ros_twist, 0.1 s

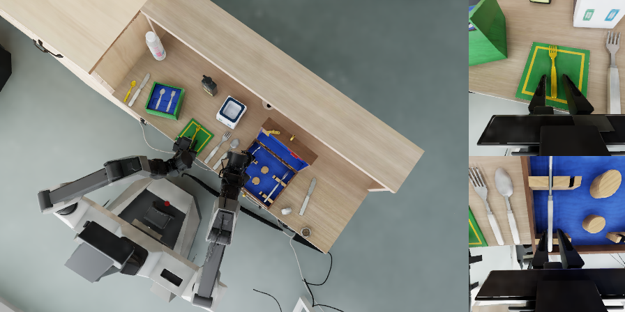R 460 -209 72, 29 -7 -95, -14 -99 3, 17. L 472 39 17, 83 11 -55, 10 -99 -4, 29. Camera 355 -239 1499, 10 6 -99, 51 -86 0

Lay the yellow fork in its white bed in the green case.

right_twist: {linear: {x: 0.002, y: -0.011, z: 0.059}, angular: {x: 0.00, y: 0.00, z: 0.00}}
right_gripper: {position: 0.018}
left_twist: {linear: {x: 0.000, y: 0.000, z: 0.000}, angular: {x: 0.00, y: 0.00, z: 0.00}}
left_gripper: {position: 0.000}
